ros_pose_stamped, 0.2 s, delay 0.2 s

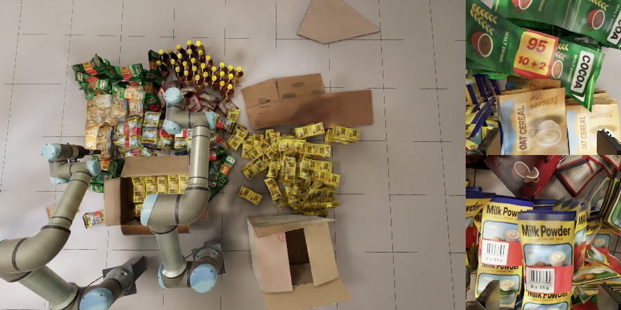R 774 -293 283, -18 1 -98, -6 -100 0, 87. L 747 305 215, 9 -3 -100, 21 98 -1, 87. Camera 424 -480 1550, 10 -2 -100, -21 -98 0
right_pose: {position: {x: 0.7743, y: -0.2927, z: 0.2828}, orientation: {x: -0.995, y: 0.032, z: 0.090, w: 0.003}}
right_gripper: {position: 0.0873}
left_pose: {position: {x: 0.7471, y: 0.3049, z: 0.2148}, orientation: {x: 0.103, y: 0.993, z: -0.011, w: 0.047}}
left_gripper: {position: 0.0870}

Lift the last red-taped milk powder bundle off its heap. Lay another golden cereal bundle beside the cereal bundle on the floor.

right_pose: {position: {x: 0.7682, y: -0.2966, z: 0.2280}, orientation: {x: -0.995, y: 0.030, z: 0.090, w: 0.003}}
right_gripper: {position: 0.0876}
left_pose: {position: {x: 0.8028, y: 0.2775, z: 0.1866}, orientation: {x: 0.082, y: 0.996, z: -0.006, w: 0.043}}
left_gripper: {position: 0.0876}
